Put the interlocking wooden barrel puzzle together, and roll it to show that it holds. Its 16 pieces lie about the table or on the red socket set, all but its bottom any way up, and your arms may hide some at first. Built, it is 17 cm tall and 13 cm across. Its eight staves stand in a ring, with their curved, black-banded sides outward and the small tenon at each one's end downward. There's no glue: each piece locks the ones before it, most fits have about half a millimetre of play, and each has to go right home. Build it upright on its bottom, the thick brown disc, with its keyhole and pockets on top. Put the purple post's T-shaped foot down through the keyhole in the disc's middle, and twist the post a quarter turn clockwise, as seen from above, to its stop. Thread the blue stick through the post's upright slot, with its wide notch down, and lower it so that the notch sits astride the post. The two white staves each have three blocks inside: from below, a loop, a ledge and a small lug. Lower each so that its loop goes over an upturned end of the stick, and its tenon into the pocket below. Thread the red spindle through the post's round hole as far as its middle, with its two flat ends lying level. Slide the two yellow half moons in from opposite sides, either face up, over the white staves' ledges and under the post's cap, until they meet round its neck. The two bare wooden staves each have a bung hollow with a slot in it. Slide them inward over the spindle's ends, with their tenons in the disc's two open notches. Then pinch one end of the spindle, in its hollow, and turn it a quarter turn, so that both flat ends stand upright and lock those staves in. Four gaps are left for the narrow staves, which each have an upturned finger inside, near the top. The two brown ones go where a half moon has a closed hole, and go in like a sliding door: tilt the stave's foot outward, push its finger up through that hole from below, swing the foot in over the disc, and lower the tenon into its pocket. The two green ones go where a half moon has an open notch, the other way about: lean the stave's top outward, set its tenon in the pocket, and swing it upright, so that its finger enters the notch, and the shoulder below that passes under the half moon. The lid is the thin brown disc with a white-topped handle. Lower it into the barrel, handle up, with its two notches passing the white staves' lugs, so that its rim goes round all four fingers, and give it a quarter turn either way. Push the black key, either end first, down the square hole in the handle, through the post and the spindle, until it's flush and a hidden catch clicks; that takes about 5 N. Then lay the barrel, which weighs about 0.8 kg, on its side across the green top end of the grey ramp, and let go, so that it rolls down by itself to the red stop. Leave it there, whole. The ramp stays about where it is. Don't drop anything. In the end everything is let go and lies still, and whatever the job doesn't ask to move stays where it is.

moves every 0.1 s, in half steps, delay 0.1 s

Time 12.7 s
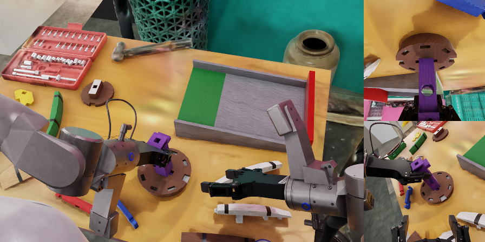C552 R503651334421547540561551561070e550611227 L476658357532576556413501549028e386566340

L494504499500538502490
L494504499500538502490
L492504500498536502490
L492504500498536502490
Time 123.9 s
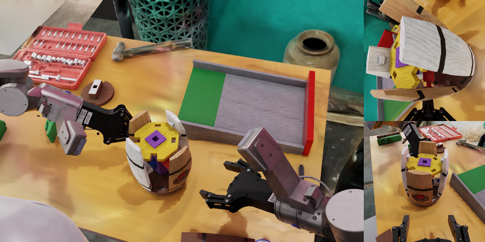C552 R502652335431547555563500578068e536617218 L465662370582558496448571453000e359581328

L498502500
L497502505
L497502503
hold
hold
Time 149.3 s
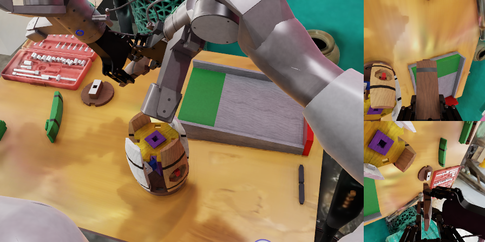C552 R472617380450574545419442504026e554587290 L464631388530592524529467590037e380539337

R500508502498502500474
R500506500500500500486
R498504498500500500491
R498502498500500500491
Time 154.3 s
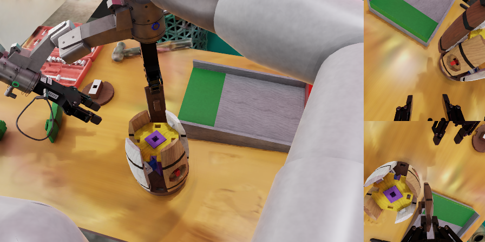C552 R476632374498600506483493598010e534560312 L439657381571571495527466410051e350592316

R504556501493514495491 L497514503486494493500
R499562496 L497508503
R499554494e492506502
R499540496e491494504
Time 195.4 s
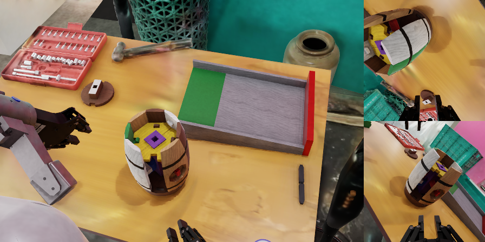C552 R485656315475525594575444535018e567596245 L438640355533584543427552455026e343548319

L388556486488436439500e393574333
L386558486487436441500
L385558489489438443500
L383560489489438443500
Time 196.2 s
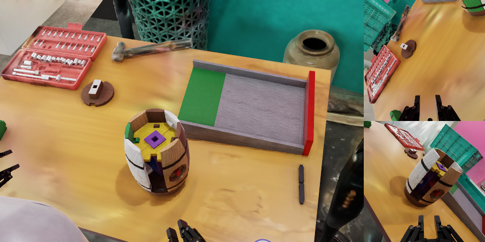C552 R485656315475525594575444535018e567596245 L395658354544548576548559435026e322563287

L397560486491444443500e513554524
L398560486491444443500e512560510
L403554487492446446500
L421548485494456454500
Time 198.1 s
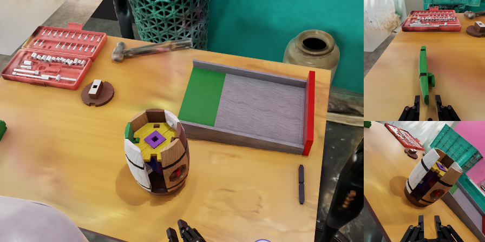C552 R485656315475525594575444535018e567596245 L364677361513534593599502485026e329581297

L497506515
L501504514
L501502512
L500500508502502500474
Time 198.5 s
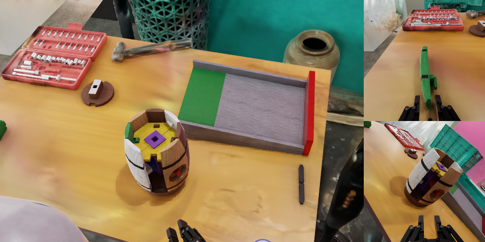C552 R485656315475525594575444535018e567596245 L364678363513535593599502486026e330582296

L501500504502502500474
L498500502500500500486
L498500500500500500490
L498500500500500500490
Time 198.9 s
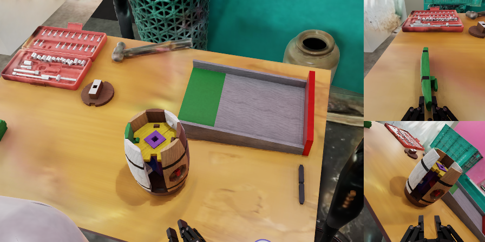C552 R485656315475525594575444535018e567596245 L364678364513534593599502485011e330582296

L500498500500500500490
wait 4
L498488500
L498478500
L498462500
L500452502
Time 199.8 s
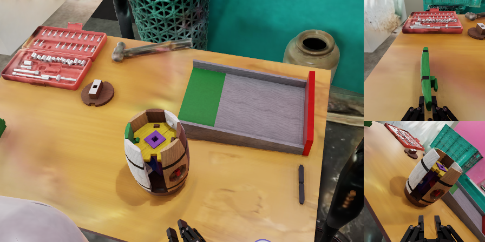C552 R485656315475525594575444535018e567596245 L364675364514534593599502485011e328579295

L514440497500510510490
L531432491501522522490
L551444482502542538490
L566462475502558553490
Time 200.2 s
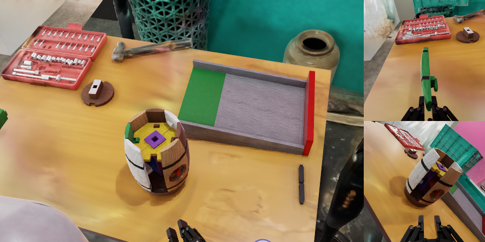C552 R485656315475525594575444535018e567596245 L370664362522537590594515471011e324569290

L558468475508560562490
L547464479514560562490
L549468483517562558490
L554470484520564555490
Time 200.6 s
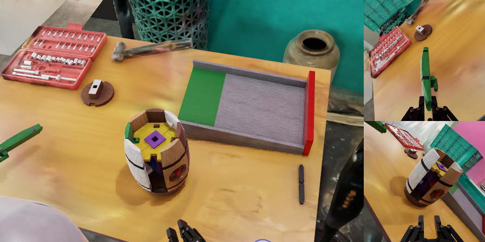C552 R485656315475525594575444535018e567596245 L383658356544547577555554436011e321560282

L563476488522566552490
L568480491521568549490
L576476493523570546490
L581474496527572545490
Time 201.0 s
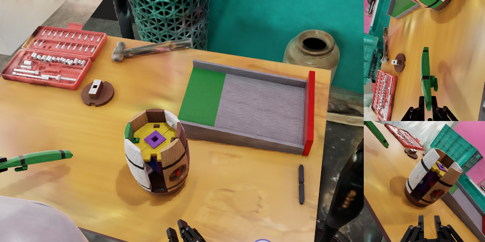C552 R485656315475525594575444535018e567596245 L397655351559558557492574433011e320556278

L590472498530572544490
L598470499530574542490
L603466493530576541490
L602464496531576540490
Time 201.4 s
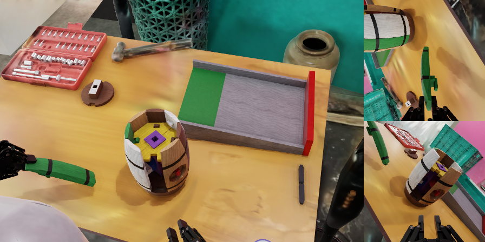C552 R485656315475525594575444535018e567596245 L414652348561571536437571468011e321560284

L605464485535578537490
L607462476536582535490e536556578
L607464466536584535490e550562585
L608464462538582531490
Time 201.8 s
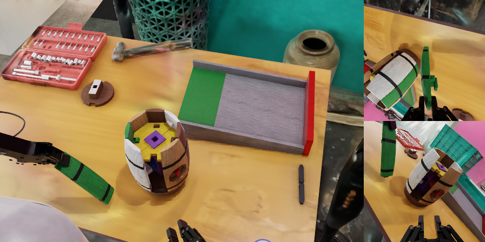C552 R485656315475525594575444535018e567596245 L434646344554582520417547529011e328568299

L610468453538586531490
L612470452537588529490
L616474452535588529490
L619476455535588529490
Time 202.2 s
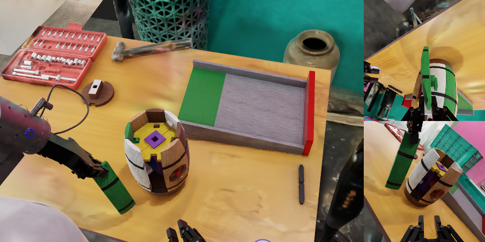C552 R485656315475525594575444535018e567596245 L458641333541590511453510588011e350576323

L600480480529566520490
L576486501523544513490
L536506516512522508490e555460527
L514518517502506502490e520458514
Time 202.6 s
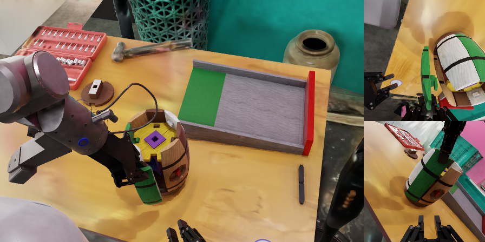C552 R485656315475525594575444535018e567596245 L474638331536592512487492599011e371573335

L495520526
L497514515
L499508506e505480505
L500504502e505480505
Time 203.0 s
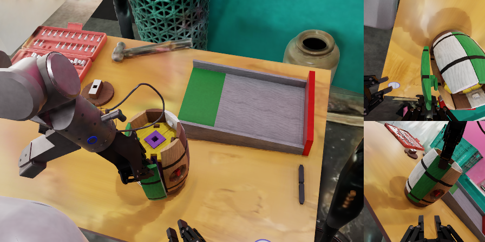C552 R485656315475525594575444535018e567596245 L474641334536593513487491599011e373569337

L499500504
hold
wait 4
L500500500e505464505
L500498502e508452507
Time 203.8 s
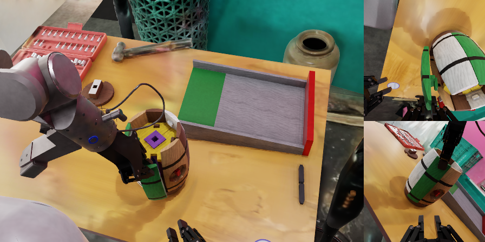C552 R485656315475525594575444535018e567596245 L474641334535593513487491599011e373566337

L498496509500500502490
L499498504
L500498502
Le507464503
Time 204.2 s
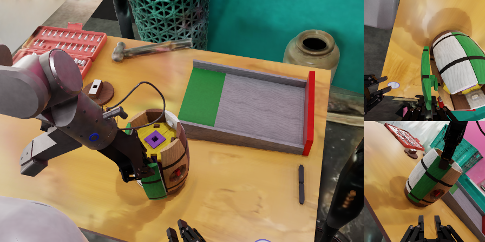C552 R485656315475525594575444535018e567596245 L474641335535593512487492599011e374560338

L499500504e507458503
L496500511
L500500510
L502500510
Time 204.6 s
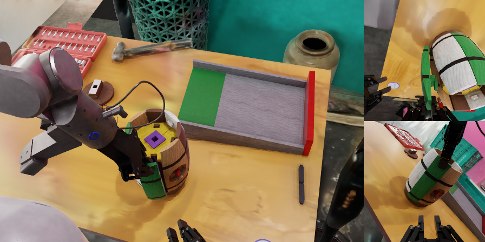C552 R485656315475525594575444535018e567596245 L474641336535593512487492599011e375555338

L502500510e506478501
L504500509e508474500
L502500510500502500490
L502500508500504500490
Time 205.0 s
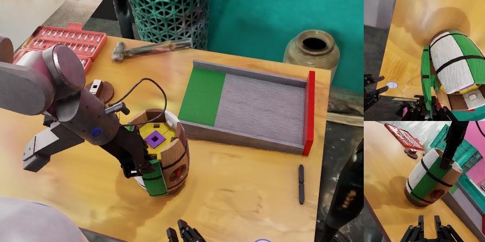C552 R485656315475525594575444535018e567596245 L475641337535593512487492599011e377553338

L500500508500508500490
L498500511500514502490e506476499
L497500513502516502490e508470498
L497500513502516502490
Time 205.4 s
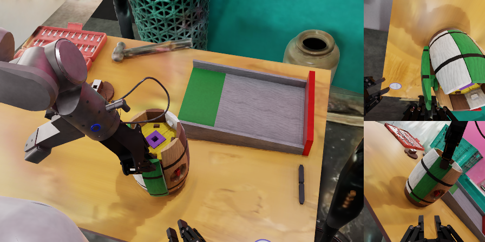C552 R485656315475525594575444535018e567596245 L475641338535593508495493600011e377550338

L498502509500510502490
L500500510
L501500506
hold
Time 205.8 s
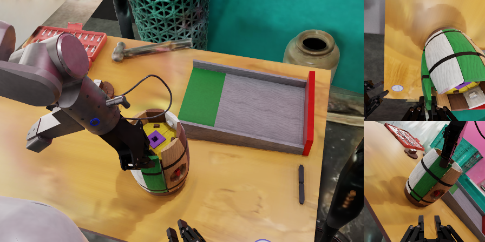C552 R485656315475525594575444535018e567596245 L474641339535593506502493600011e378548338

L500504500e506488499
L500506500e506488499
L498510502
L501512504500502500490
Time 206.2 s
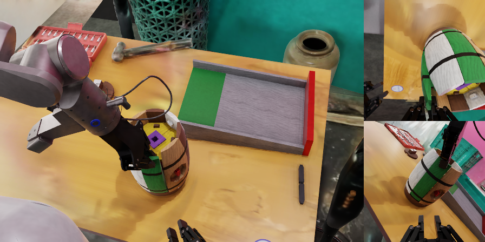C552 R485656315475525594575444535018e567596245 L474642340535593506502492600011e379546338

L500508502
L500504500
hold
hold
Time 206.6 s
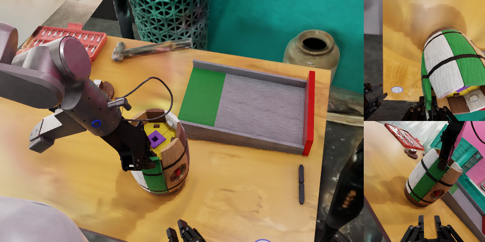C552 R485656315475525594575444535018e567596245 L474643340535593506503492600011e379547338

L501502504496500501490
L502500508492500502490
L501500512490498500490
L499500513490498500490
L499500513490500500490
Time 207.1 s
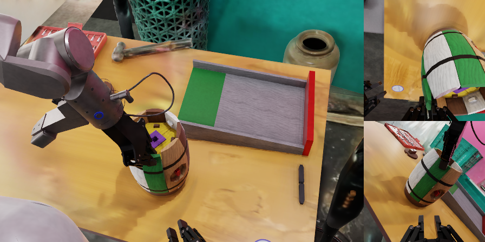C552 R485656315475525594575444535018e567596245 L475643342535594501502498600011e380546338

L499500513490500500490
L500500508
hold
hold
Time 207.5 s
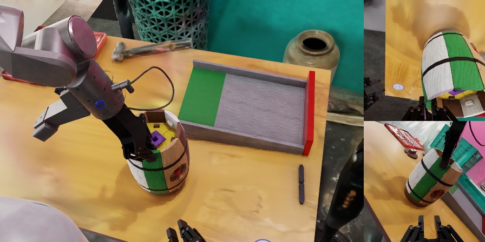C552 R485656315475525594575444535018e567596245 L475643343535594496502504600011e381546339

hold
L500500500500500500514
L500500500500500500507
L496490501
L492480502
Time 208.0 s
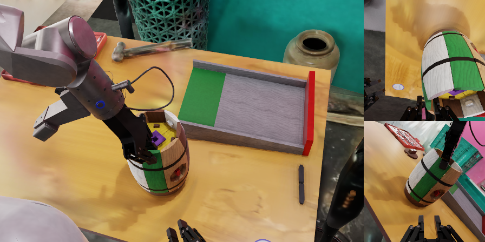C552 R485656315475525594575444535018e567596245 L475643343535594496502504600018e380546338

L486464503
L484452502
L471450525502488498500
L457452545503478497500
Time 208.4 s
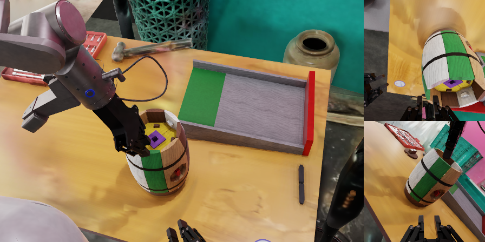C552 R485656315475525594575444535018e567596245 L472636344535594496501504600018e376543337

L440482581505458497518
L435506605507442494518
L426530611505436495511
L430538608505438495500
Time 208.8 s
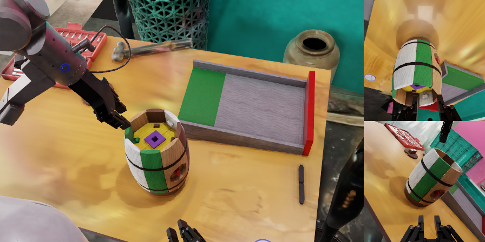C552 R485656315475525594575444535018e567596245 L458635365536592515462500593034e364545333

L430548608505440495500
L429552606505440495500
L429560602505442497500
L432564599505442497500
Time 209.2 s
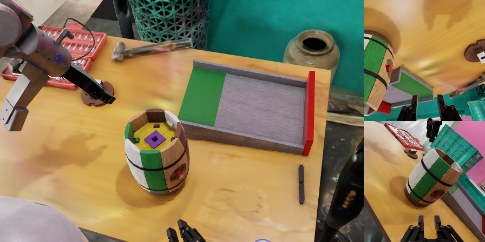C552 R485656315475525594575444535018e567596245 L446643385530590532430498571034e359552332

L433572595503444495500
L437576594503446495500
L443572582503452497500
L452566570503458497500e528558506
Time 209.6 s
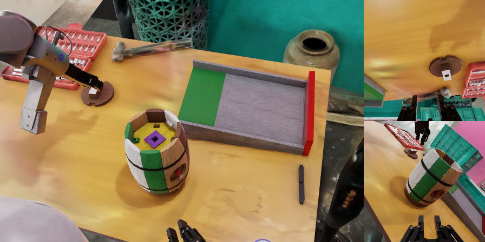C552 R485656315475525594575444535018e567596245 L433656405518588545407499538034e362561334

L466550551502470498500e524548505
L477538536502478498500
L490518519502490500500
L497508503
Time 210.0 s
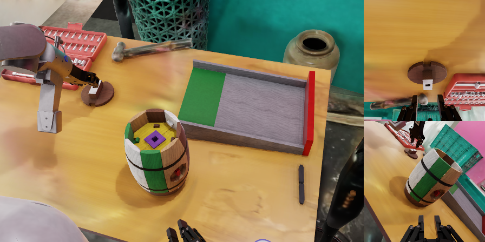C552 R485656315475525594575444535018e567596245 L426665415509586550402500519034e366569335

hold
hold
L503522512
L506546525
L502542520
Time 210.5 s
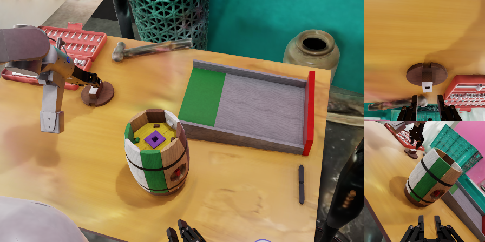C552 R485656315475525594575444535018e567596245 L427668418510586550402500518034e368571335

L498528511
L500518508
L499518506
L499518506
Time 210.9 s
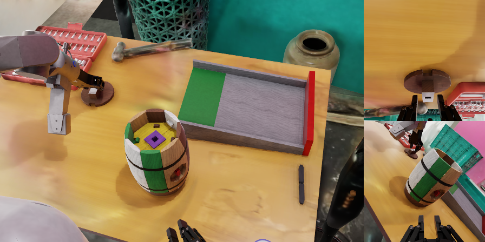C552 R485656315475525594575444535018e567596245 L427674421509586550402500518034e374575336

L499518506
L499514506
L499512504
L498506502498498500466
